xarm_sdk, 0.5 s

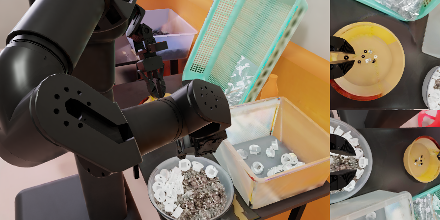R 187 -257 117, 10 49 -87, 98 -21 0, 29. L 241 106 74, 8 -49 -87, -99 -17 1, 12. Camera -104 -782 686, 31 75 -58, 92 -39 0
right.set_servo_cartesian([187.1, -256.7, 117.4, -179.8, -30.0, 78.0])
right.set_gripper_position(259)
left.set_servo_cartesian([241.2, 105.8, 73.8, 179.5, -29.8, -80.1])
left.set_gripper_position(105)

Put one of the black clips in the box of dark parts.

right.set_servo_cartesian([187.1, -256.9, 117.3, -179.8, -30.0, 78.0])
right.set_gripper_position(256)
left.set_servo_cartesian([244.6, 123.4, 85.1, 179.7, -29.9, -78.7])
left.set_gripper_position(0)
